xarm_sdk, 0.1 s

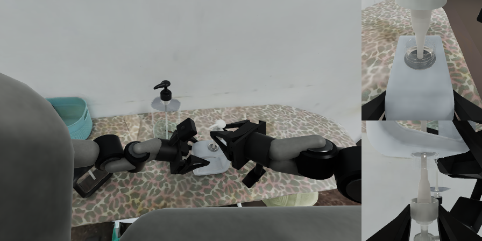R 343 -33 179, 72 59 -38, -62 78 3, 30. L 342 -4 82, 11 -92 -38, -99 -12 0, 50. Base. Camera 64 61 509, 70 -1 -72, -1 -100 0
right.set_servo_cartesian([342.9, -33.3, 178.8, 175.4, 67.8, -145.7])
right.set_gripper_position(281)
left.set_servo_cartesian([342.4, -4.1, 81.8, -179.8, -67.6, -83.3])
left.set_gripper_position(474)
base.move(0.0, 0.0, 0.0)

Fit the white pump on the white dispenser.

right.set_servo_cartesian([343.8, -32.8, 176.3, 175.6, 68.0, -145.5])
right.set_gripper_position(230)
left.set_servo_cartesian([342.4, -4.1, 81.9, -179.8, -67.5, -83.2])
left.set_gripper_position(376)
